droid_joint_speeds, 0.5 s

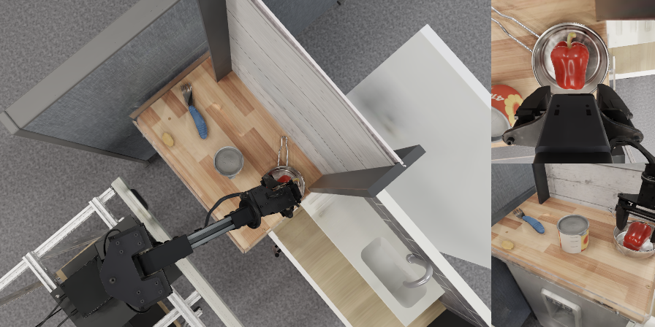R joints -15 22 12 1 57 -9, 326 -94 66, -1 1 -100, -12 -99 -1, 56. Camera 287 -34 860, 4 4 -100, 78 -63 1

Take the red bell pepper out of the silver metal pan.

[0.00, 0.15, -0.08, 0.00, -0.07, 0.00, 0.00]
